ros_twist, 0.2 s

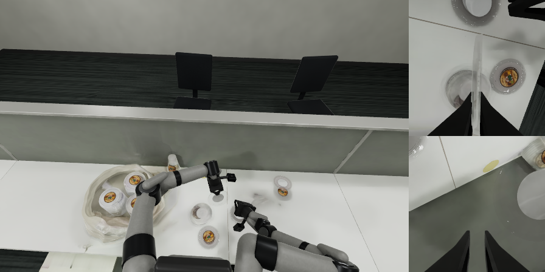R 394 -183 184, 77 37 -52, -8 87 49, 15. L 424 -76 213, -17 -22 -96, -95 -21 21, 5. Camera -101 -22 1197, 69 3 -72, 6 -100 2

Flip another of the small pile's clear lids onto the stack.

right_twist: {linear: {x: -0.028, y: -0.033, z: -0.076}, angular: {x: 0.20, y: 0.74, z: -0.89}}
right_gripper: {position: 0.020}
left_twist: {linear: {x: -0.129, y: 0.050, z: -0.086}, angular: {x: -0.24, y: -0.75, z: -0.82}}
left_gripper: {position: 0.001}
